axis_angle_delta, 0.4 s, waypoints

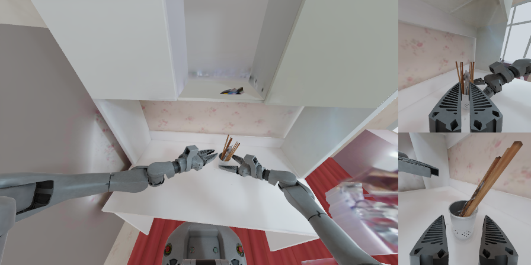R 530 -153 69, 64 68 -37, 73 -68 1, 118. L 494 -60 191, 55 -80 -25, -82 -57 0, 23. Base. Camera 54 23 699, 78 1 -62, 0 -100 -1

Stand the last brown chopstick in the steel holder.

right position: -2.6 -2.6 1.2; rotation: 0.15 0.93 0.35 0.6; gripper: 12.0
left position: -0.8 1.4 0.2; rotation: -0.67 -0.42 0.61 0.5; gripper: 2.5
base: 0.0 0.0 0.0
